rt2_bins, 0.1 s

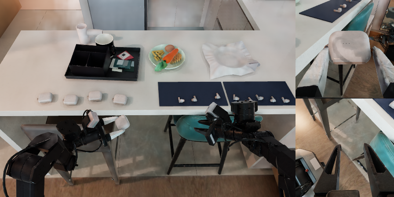R 404 -180 85, 47 68 -57, 83 -56 2, 33. L 415 121 58, 47 -88 -3, -88 -47 7, 59. Camera 1 2 749, 62 1 -79, 4 -100 1

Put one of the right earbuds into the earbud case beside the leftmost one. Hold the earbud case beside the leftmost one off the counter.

0 131 129 127 129 127 124 169 131 138 128 128 128 134 207
